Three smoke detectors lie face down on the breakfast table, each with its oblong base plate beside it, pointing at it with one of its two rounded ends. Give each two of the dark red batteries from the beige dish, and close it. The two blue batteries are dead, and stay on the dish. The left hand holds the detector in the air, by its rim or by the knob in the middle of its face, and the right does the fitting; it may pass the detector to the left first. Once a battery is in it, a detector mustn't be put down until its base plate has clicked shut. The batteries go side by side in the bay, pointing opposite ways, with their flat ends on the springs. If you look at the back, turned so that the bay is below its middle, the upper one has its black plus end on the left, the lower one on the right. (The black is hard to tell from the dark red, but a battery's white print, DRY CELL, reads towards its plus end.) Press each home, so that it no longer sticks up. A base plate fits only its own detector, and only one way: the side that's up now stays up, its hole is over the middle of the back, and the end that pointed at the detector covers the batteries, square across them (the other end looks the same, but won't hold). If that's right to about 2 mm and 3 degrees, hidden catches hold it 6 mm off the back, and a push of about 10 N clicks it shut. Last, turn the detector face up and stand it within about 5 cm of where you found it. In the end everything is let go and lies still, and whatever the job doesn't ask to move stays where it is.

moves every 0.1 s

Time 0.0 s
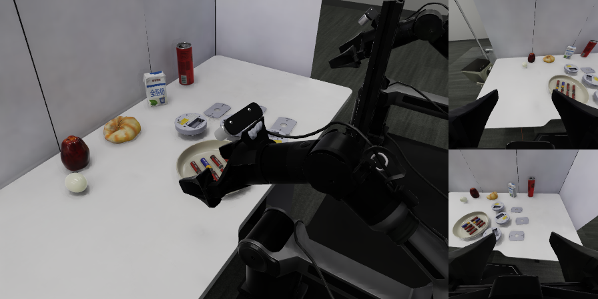C537 R578605492422551536544503590100 L496599368425546547555505584100

R495500500499498497500
R490501500497496494500
R481502500495492490500
R473500499495489488500
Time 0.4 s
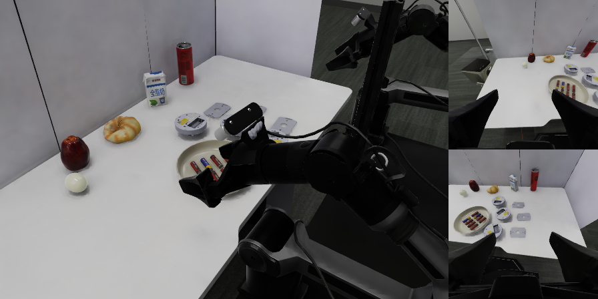C537 R575607492426560530540504592100 L496599368425546547555505584100

R464500499495487487500
R459501500495487486500
R454504499496486486500
R451506499496486487500
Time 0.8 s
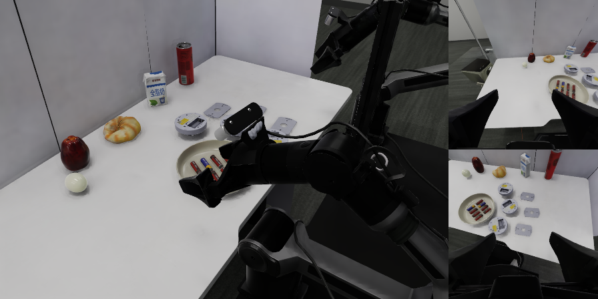C537 R562609490436575514526504596100 L496599368425546547555505584100

R447508499497487489500
R444510500499488490500
R439513498499487492500
R437515497500487493500
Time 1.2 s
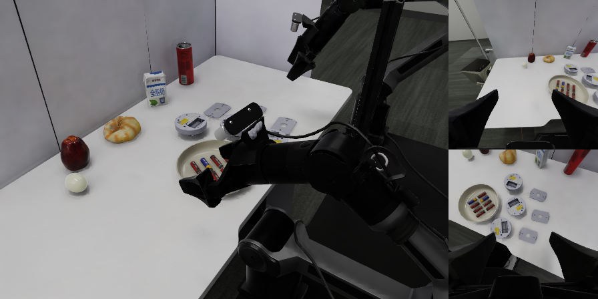C537 R545614490446584503512504599100 L496599368425546547555505584100

R433517497501488494500
R430518497502488495500
R426521497502489496500
R425523498503489497500
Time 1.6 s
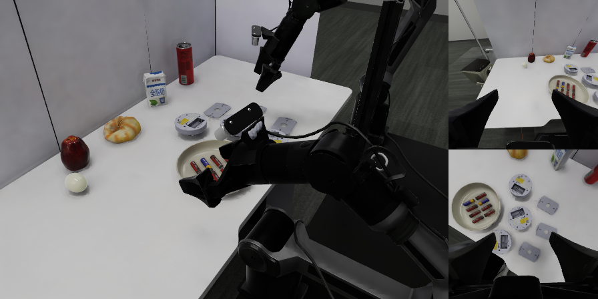C537 R523623488455589497499503600100 L496599368425546547555505584100

R424527498503489497500
R424530498502489497500
R430534499502491498500
R436537499502492499500
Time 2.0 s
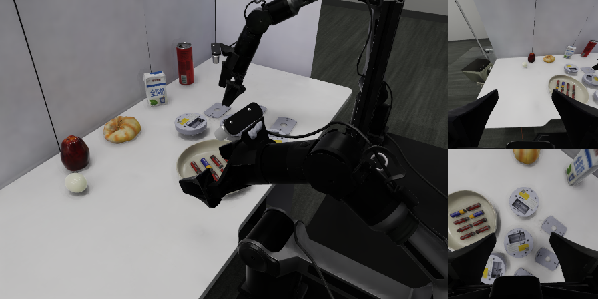C537 R499634487460592495488501599100 L496599368425546547555505584100

R449537498501494500500
R458535498501496500500
R470528498
R477523499
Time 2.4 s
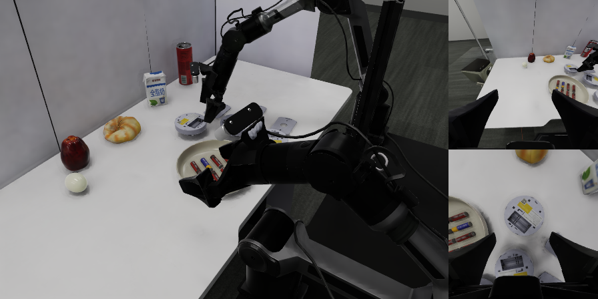C537 R488646486463593493484501599100 L496599368425546547555505584100

R485513500
R490505500
R493499500
R494498500
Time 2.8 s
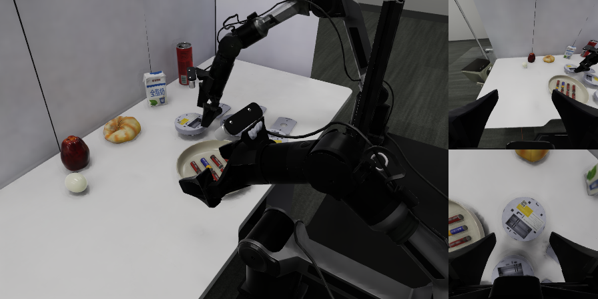C537 R486649486463593494484501599100 L496599368425546547555505584100

R495498500
R495499500
R496499500
R498500500
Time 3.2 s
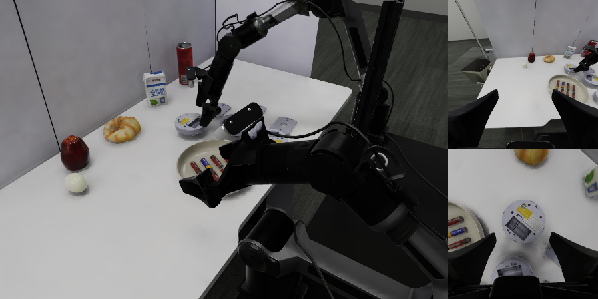C537 R485649486461592494484500599100 L496599368425546547555505584100

hold
hold
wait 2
R498509501 L501497506504499495500
R496517501500499500500 L501493513509498490500
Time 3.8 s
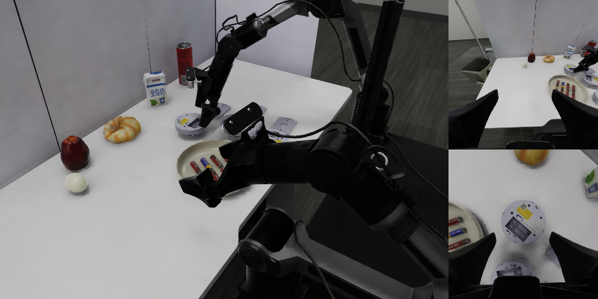C537 R484650486461592494484500599100 L496599368425547547554503584100

R493520501 L500487524516496481495
R491520500 L500482533522495474495
R488514500 L497477542527494469491
R485508499 L494474547531494466493
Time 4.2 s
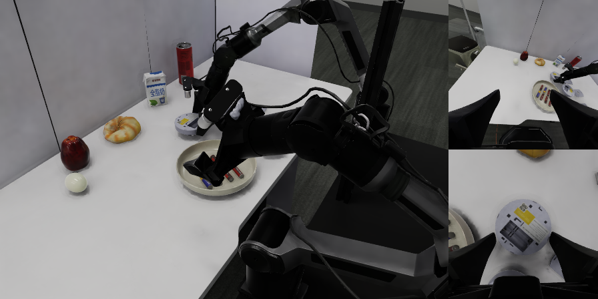C537 R481657486461592493483500598100 L495594379436554554545469584091

R484503498 L492472550532494464491
R484501498 L490471551533494463494
R491501499 L489469550533494463492
R499501500 L489470549533494462494
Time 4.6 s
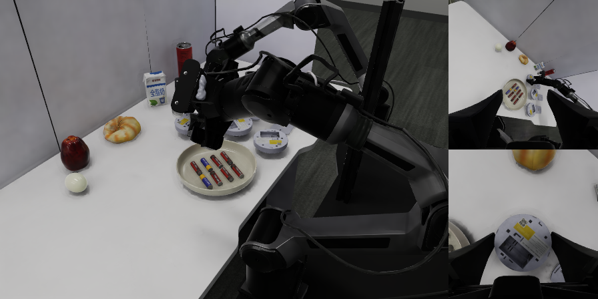C537 R476657485459591493483500599100 L493586394455555570518428567081

R504501500 L488468545532494463491
R504500500 L487468543532495463493
R504500500500500498480 L485467538532495462491
R504500501500500498480 L485467535531495461494
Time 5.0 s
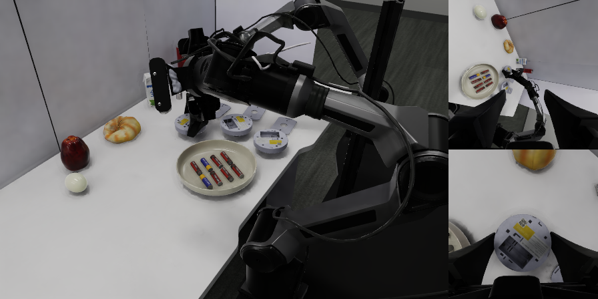C537 R476657485459591493483500599096 L488576408470542586480410538070

R504495501500500498485 L483467531530496463492
R504489501500500498485 L482468528528496465494
R503477499500500499485 L482472526525497470500
R500465498 L481476524522497473500
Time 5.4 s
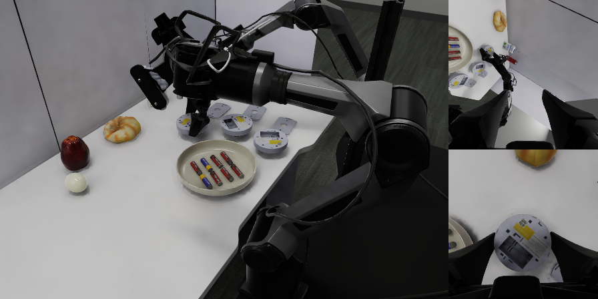C537 R477656485462592492483501598096 L482568416478525594446416509063

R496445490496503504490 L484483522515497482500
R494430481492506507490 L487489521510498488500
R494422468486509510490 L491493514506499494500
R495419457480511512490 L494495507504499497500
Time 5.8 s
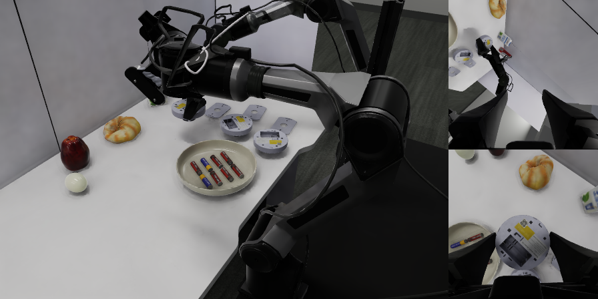C537 R475636478455589487489509599090 L479566422479518596435424500063

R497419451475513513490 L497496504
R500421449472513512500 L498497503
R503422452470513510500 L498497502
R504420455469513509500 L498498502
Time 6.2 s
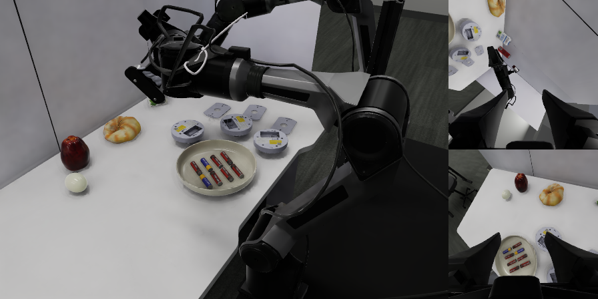C537 R474611462441575470500537593081 L478565422479517596434425499063

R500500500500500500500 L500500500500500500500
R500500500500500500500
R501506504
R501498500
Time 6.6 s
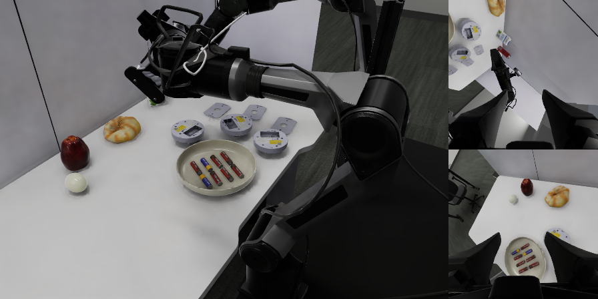C537 R473609459440574468501540591081 L478565422479517596434425499063

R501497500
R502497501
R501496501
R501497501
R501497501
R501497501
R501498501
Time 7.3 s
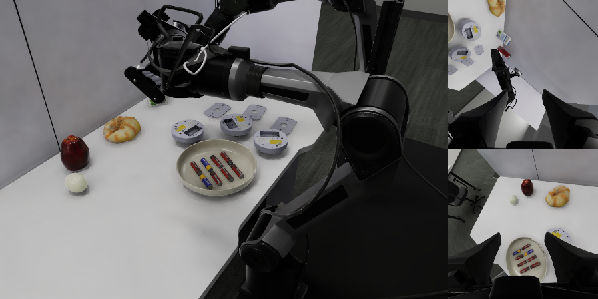C537 R473608459440573468501541591081 L478565422479517596434425499063

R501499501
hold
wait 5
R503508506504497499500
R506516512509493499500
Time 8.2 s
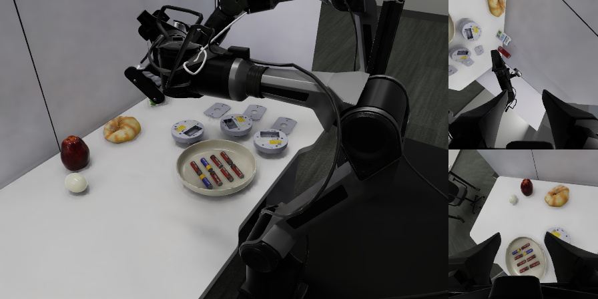C537 R474609460441574468501540592081 L478565422479517596434425499063

R510531520516486498506
R512542525521481497506
R516553532525474495510
R518562537527470493507
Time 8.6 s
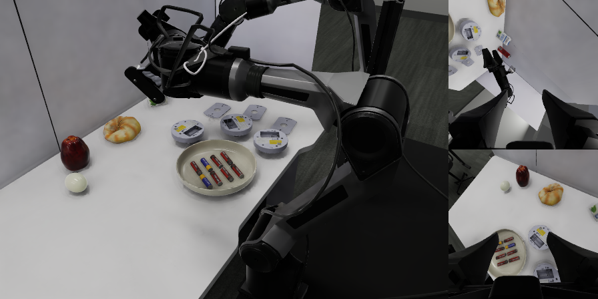C537 R478620469448581473482521596091 L478565422479517596434425499063

R521564537525471490510
R522562534523474489507
R514555523517480490500
R506551514512485492500
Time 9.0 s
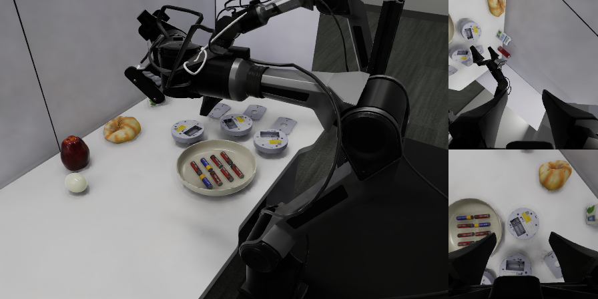C537 R483638479462590480458502591099 L478565422479517596434425499063

R500542504506491494500
R496534500504495497500
R495520499502497499500
R495511500
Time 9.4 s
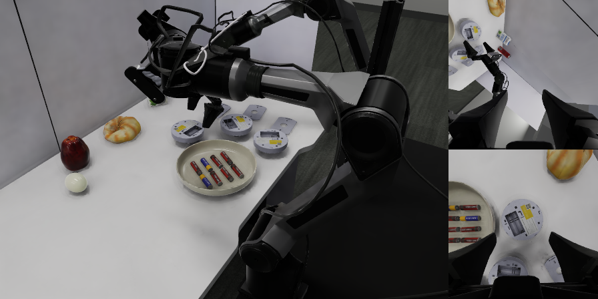C537 R484647480466592481454501589099 L478565422479517596434425499063

R497506499
R497504499
R497504499
R497504499
R497504499
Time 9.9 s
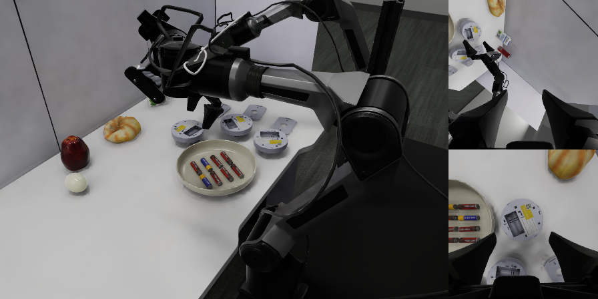C537 R483648480467592481453501588099 L478565422479517596434425499063

R498502500
hold
hold
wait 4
R498510497 L504501493502500493500
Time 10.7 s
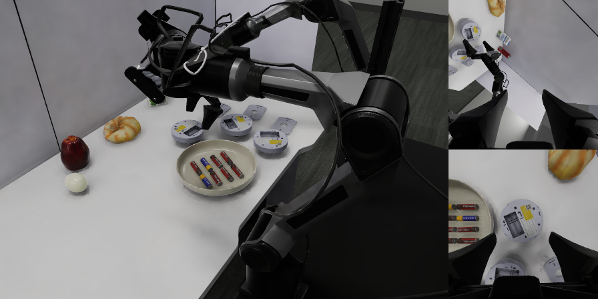C537 R483648480466592481453501588099 L478565422479517596434425499063

R496520495 L508502485504500487500
R494523494 L512505488506501482500
R493522494 L516506495508502480500
R491516493 L511505505506502486500
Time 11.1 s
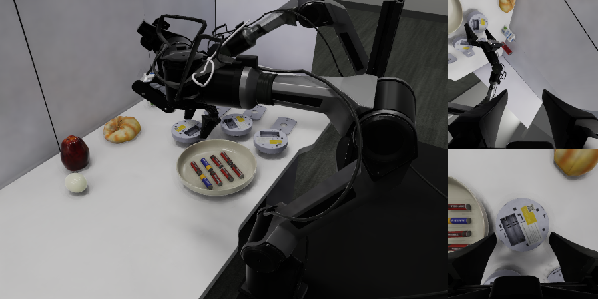C537 R481656478467593482452500588099 L481566418480515597423436494063

R487510493 L505503511504501492500
R486504492 L502502509502501496500
R486501492 L498503505501499497500
R492500494 L497503503501499497500
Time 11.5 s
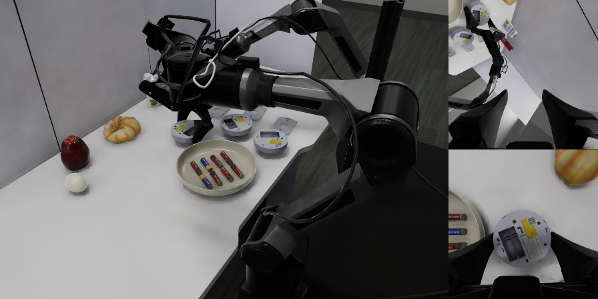C537 R475657476465592482452499588099 L483566420482513597422438494063

R499500497 L497504502501500496500
R503501499 L497504502501500496500
R504501500 L497504502500500497500
R504501499500501498481 L498503501
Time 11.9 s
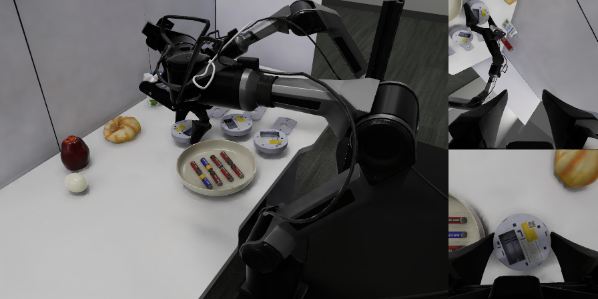C537 R474657475465592482452499588098 L483566421482513598421439494063

R504501499500501498481 L498502501
R504501500500501498484
R504501500500500498484
R503500500500500499484
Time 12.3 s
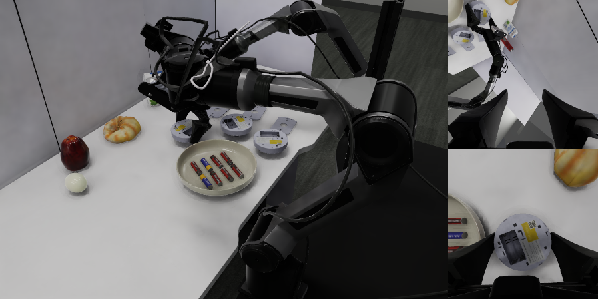C537 R475657475465592482453499588097 L482567421482513597421439494063

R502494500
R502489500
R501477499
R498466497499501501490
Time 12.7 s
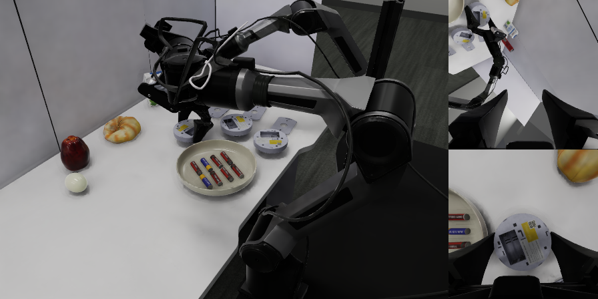C537 R477656475470594482452501588097 L482567421482514597420440494063

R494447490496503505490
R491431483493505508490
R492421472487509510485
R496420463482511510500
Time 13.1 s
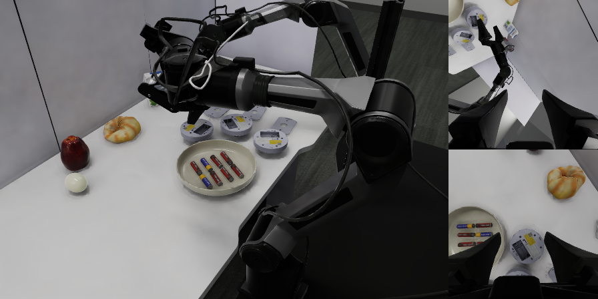C537 R475636470463590477458505590080 L482567421482514597420440494063

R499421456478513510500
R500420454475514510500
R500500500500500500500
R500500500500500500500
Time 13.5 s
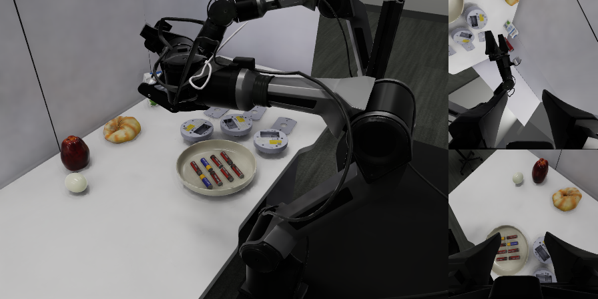C537 R476621460455583468465517592080 L482567421482514597420440494063

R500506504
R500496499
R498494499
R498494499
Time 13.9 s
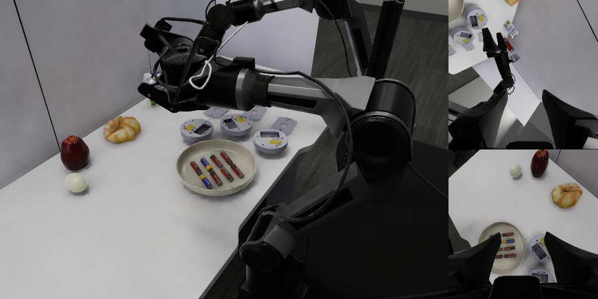C537 R476623461457585469465516592080 L482567421482514597420440494063

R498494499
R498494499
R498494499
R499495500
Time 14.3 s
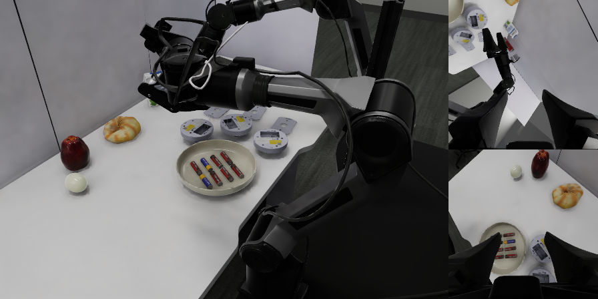C537 R476622460457584468465517592080 L482567421482514597420440494063

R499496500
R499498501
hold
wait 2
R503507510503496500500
